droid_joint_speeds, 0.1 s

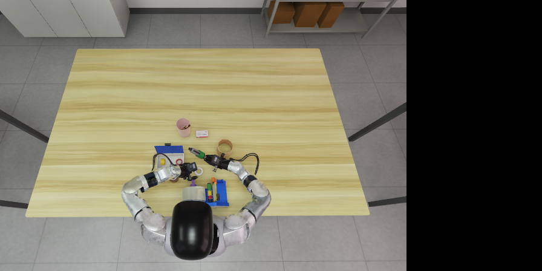R joints -51 -48 81 26 54 -24 27, 336 -47 78, 41 83 -39, -91 36 -19, 20. L joints -61 50 -76 -7 -59 34 -12, 273 16 51, 21 -59 -78, 94 34 -1, 58. Camera 14 -26 1101, 40 0 -92, 0 -100 0

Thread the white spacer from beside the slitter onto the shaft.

[0.00, 0.00, 0.00, 0.00, 0.00, 0.00, 0.00, 1.00, 0.06, -0.11, -0.02, 0.11, 0.08, -0.07, 0.00, 0.31]
